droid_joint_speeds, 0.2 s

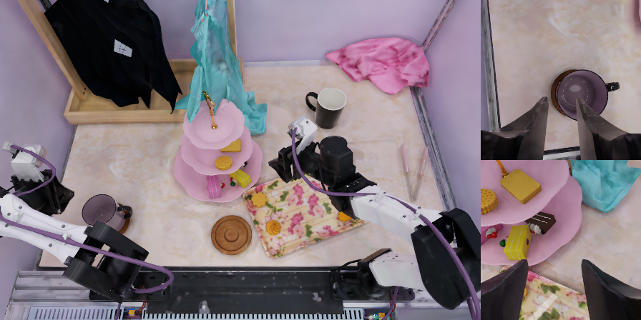R joints 28 71 28 25 -17 0, 302 -86 137, 66 69 -30, 70 -71 -11, 56. L joints 68 62 61 -73 52 64, 175 432 206, 79 -13 -60, -11 -99 8, 29. Camera -180 -23 954, 50 4 -86, 1 -100 -5

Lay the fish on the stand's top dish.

[0.51, -0.65, -0.31, -0.63, 1.54, 0.53, 0.30, 0.00, 0.00, 0.00, 0.00, 0.00, 0.00, 0.66]
